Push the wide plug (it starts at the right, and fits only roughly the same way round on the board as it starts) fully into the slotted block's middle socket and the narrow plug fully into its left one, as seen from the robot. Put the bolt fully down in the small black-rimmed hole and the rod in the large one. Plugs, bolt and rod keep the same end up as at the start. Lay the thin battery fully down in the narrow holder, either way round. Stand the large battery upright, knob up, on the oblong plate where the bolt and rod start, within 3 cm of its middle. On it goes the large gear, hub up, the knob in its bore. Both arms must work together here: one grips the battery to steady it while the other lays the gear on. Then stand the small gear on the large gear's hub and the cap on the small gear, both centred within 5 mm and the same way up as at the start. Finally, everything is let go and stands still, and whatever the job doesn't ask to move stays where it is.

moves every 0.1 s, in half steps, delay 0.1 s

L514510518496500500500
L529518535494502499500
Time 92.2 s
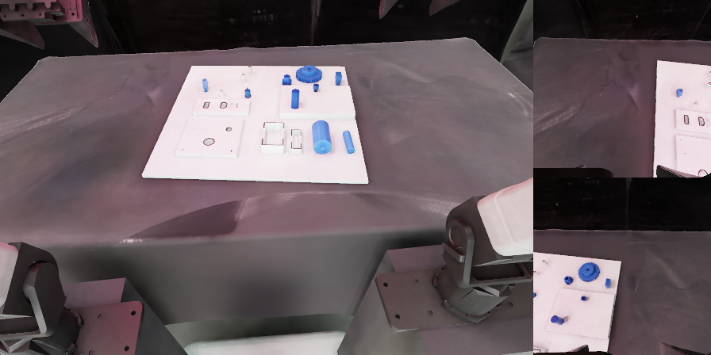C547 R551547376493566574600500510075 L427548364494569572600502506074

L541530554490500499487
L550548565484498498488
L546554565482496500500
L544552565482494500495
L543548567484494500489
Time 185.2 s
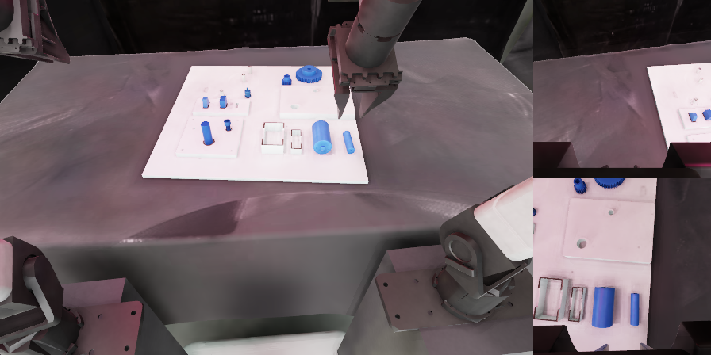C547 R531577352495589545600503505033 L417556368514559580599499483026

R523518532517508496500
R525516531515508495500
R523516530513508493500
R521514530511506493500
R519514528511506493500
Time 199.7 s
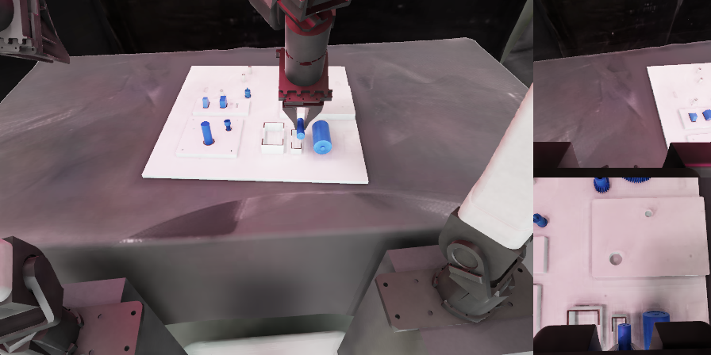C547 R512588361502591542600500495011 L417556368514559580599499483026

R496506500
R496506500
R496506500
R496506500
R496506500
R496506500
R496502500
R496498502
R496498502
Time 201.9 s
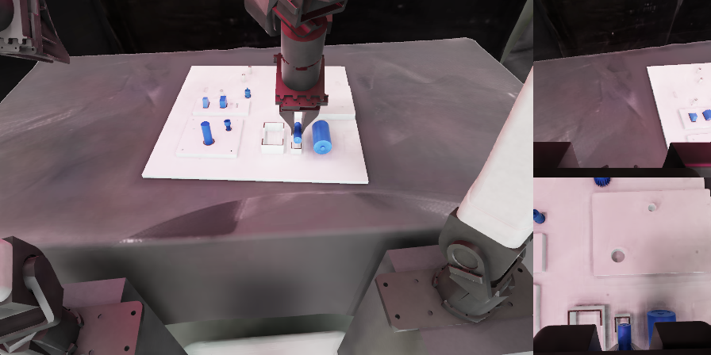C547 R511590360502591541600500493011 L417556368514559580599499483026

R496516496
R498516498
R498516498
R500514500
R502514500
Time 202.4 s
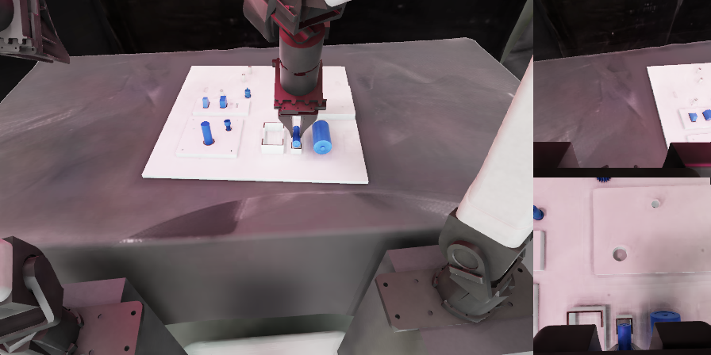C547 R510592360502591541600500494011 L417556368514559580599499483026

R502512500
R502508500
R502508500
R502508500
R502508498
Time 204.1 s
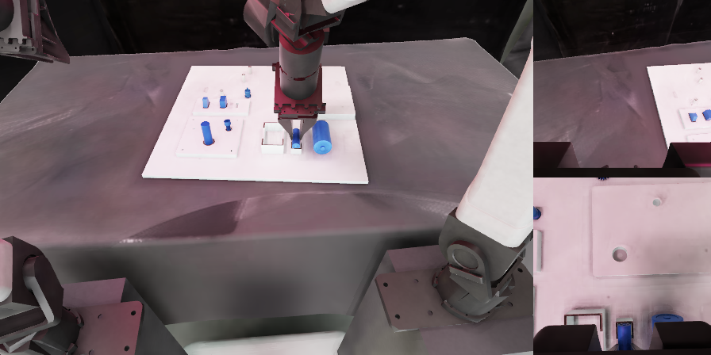C547 R510594360502591542600500494011 L417556368514559580599499483026

hold
R500500500500500502490
R500500504
R499500506502502502490
R501500510
R501500510
R499500510
R499498508
R499498508
R499498508
R499498508
R499498508
R499498508
R499498508
R499498508
R499498508
R499498508
R499498508
R500496504
R502496500500500500490
R502496500500500500514
R502496500500500500512
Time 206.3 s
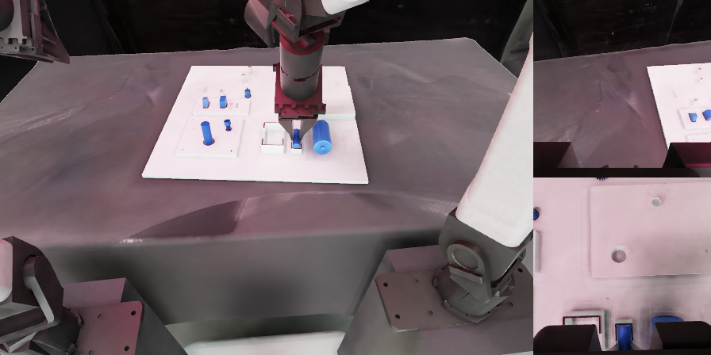C547 R510594361502591541600500493011 L417556368514559580599499483026

R502496500500500500512
R492496503
R492496501
R494496501
R494496501
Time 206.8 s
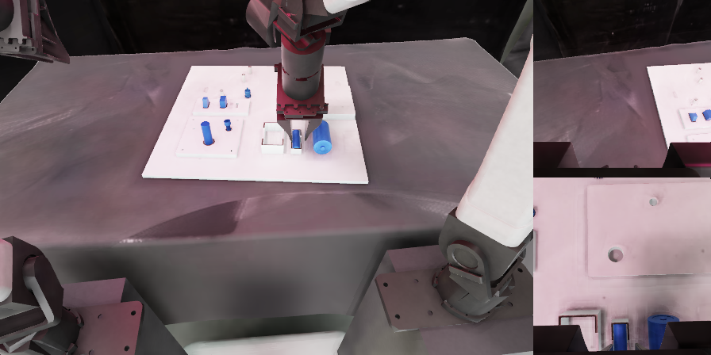C547 R511594360503591541600499494023 L417556368514559580599499483026

R496470504504502504500
R496444504507502507500
R498398502511502509500
R500352500517500512500
R506360499531502509505
R517394490542502504505
R537444476545504495508
R545476472547504491505
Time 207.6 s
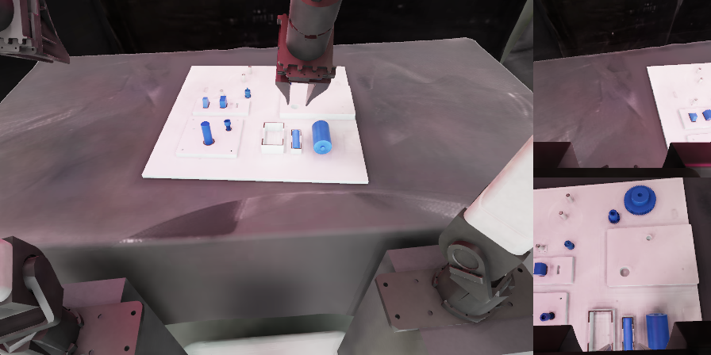C547 R511576361496583555600507495028 L417556368514559580599499483026

R544476486553506491508
R536462502561508496505
R527452513566508499508
R525454513568508499505
R525460515564508499508
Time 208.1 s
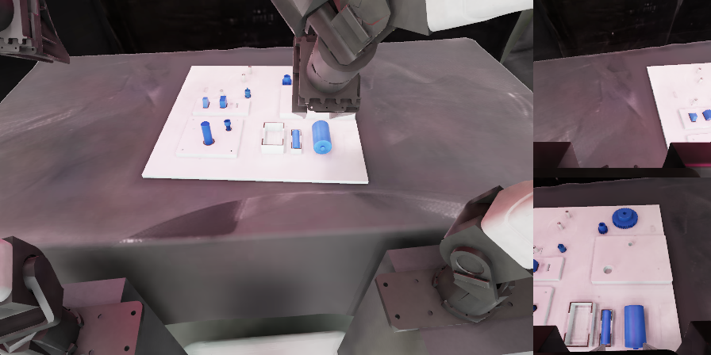C547 R518577354500566575600503498041 L417556368514559580599499483026

R525464515562510498500
R520480518546510501500
R514492518530508501500
R510498517518508502500
R505496513514506503500
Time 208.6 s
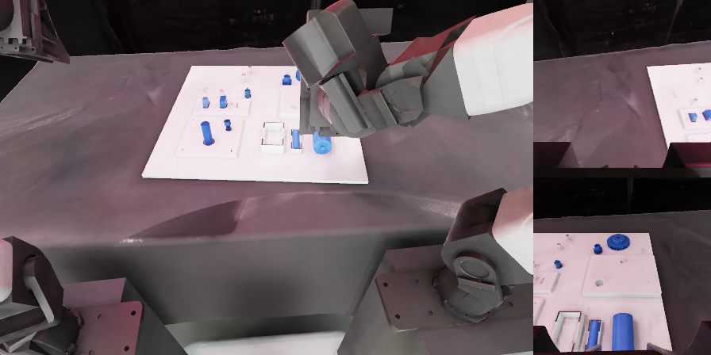C547 R522579354502545589600500498047 L417556368514559580599499483026

R505502511508506501500
R505506509506504499500
R505510507504504498500
R505510507504504498500
R505510507
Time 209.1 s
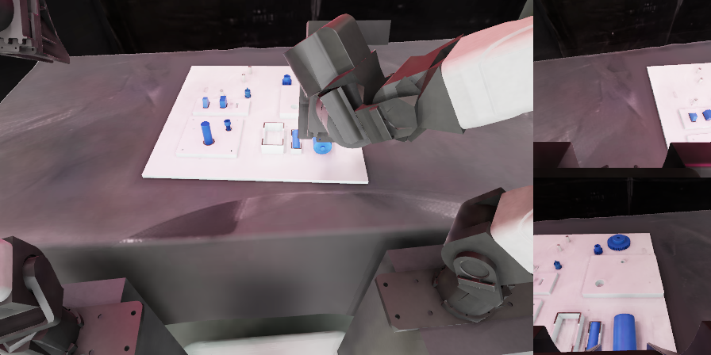C547 R522582355502544590600501497047 L417556368514559580599499483026

R505508507
R505506507
R505500507
R505494507
R505492507
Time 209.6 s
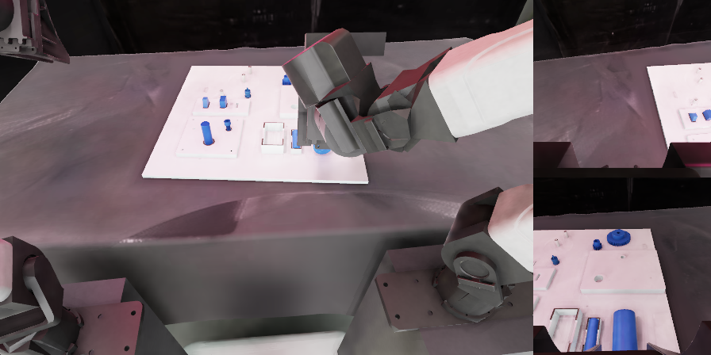C547 R521585355502544590600501497047 L417556368514559580599499483026

R508492505
R508494505
R510494503
R510494503
R510494503
R510494503
R510494503
R510494503
R508494503
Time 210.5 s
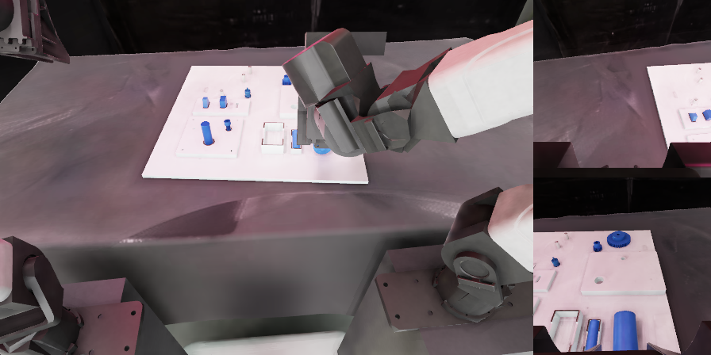C547 R522585355503543590600500497047 L417556368514559580599499483026

R504494502
R502494502
R500496502
R498496502
R498496502
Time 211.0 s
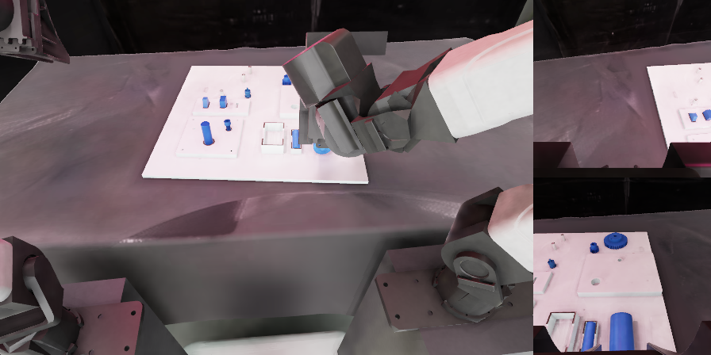C547 R522584355504543590600500496047 L417556368514559580599499483026

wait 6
R497510506
R497522512500496500500
R496534516
R495544514496492498500
R489532511496490502500
R483522508498490504500
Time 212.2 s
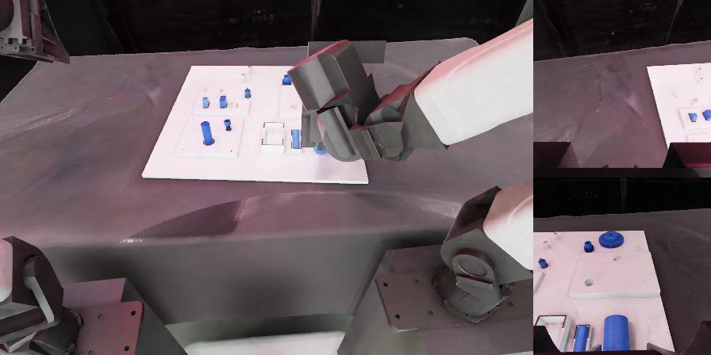C547 R524588358506542590600498494047 L417556368514559580599499483026

R481518508500490504500
R483522504498492502500
R490526501496494500500
R490522499496494502500
R490522499496494502500
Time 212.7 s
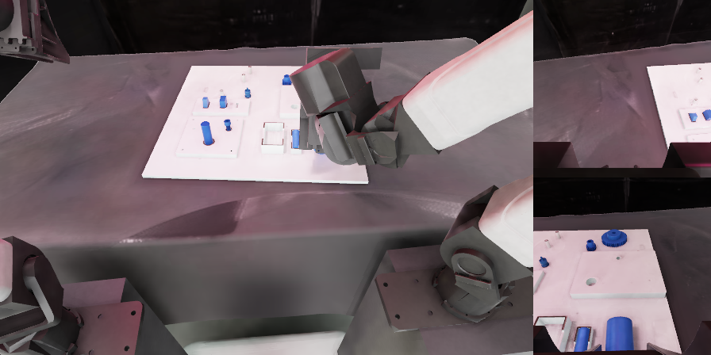C547 R523591360504541591600500496047 L417556368514559580599499483026

R492524499496494500500
R492524499496494500500
R492524497494494499500
R492522499496494500500
R492520497496494500500
